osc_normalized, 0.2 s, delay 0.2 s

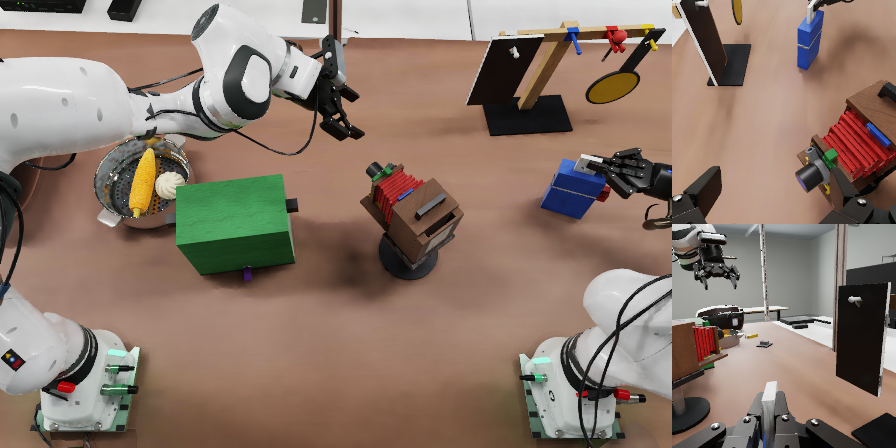R 415 -582 227, 39 91 -11, 92 -39 0, 11. L 439 -49 341, 7 -70 -71, -99 -10 0, 89. Camera -151 -7 1105, 42 0 -91, 2 -100 1

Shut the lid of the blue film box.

[-0.004, -0.003, 0.001, 0.003, 0.003, -0.006, 1.00, 0.000, 0.000, 0.000, 0.000, 0.000, 0.000, -1.00]
